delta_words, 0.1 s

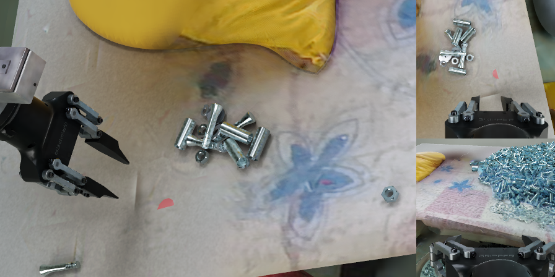R 106 600 183, -19 58 79, 98 3 21, 103. L -537 669 420, 0 100 0, -30 0 -95, 38. Camera 710, -47 74 48, 84 54 0

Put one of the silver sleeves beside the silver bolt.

L right 16 down 1 away 14 cw 3 open 1
